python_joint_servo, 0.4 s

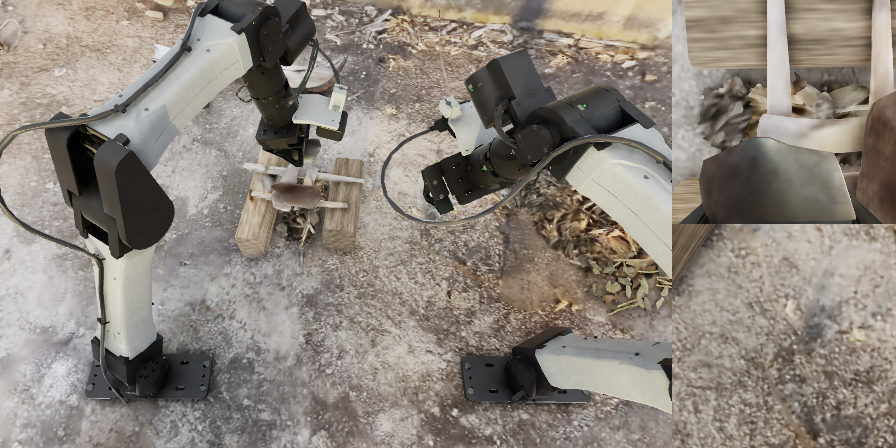R joints 26 74 72 -66 0 0, 259 -183 198, 34 17 -92, 44 -90 0, 97. L joints -31 121 122 -86 13 67, 346 63 169, -3 -24 -97, -99 14 0, 44. Camera -80 -6 711, 46 1 -89, 1 -100 -1
right.servo_j([0.455, 1.298, 1.264, -1.144, -0.003, 0.002])
right.gripper.move(0.097)
left.servo_j([-0.533, 2.115, 2.131, -1.493, 0.223, 1.164])
left.gripper.move(0.044)

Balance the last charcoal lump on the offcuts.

right.gripper.move(0.098)
left.servo_j([-0.528, 2.085, 1.944, -1.338, 0.221, 1.167])
left.gripper.move(0.039)
